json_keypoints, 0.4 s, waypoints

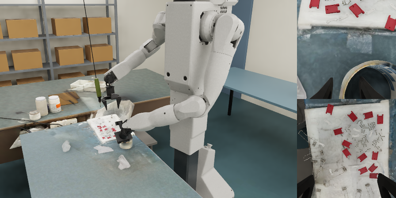R 186 -530 181, 9 24 -97, 93 -37 0, 84. L 298 -315 41, -19 -61 -77, -96 29 0, 34. Base. Head -55 55. Camera 1242 874 882, -67 -66 -34, -70 71 0
{"right": {"points": [175.0, -559.0, 296.5, 137.7, -511.2, 180.6, 234.3, -549.5, 180.4]}, "left": {"points": [320.2, -241.5, 132.8, 271.9, -307.2, 40.7, 323.8, -322.8, 40.6]}, "base": [0.0, 0.0, 0.000], "head": [-0.960, 0.967]}

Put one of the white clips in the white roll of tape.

{"right": {"points": [174.8, -558.9, 296.6, 136.7, -510.8, 180.9, 234.7, -549.3, 180.4]}, "left": {"points": [319.7, -238.5, 151.3, 271.0, -304.6, 59.7, 323.0, -320.6, 59.8]}}
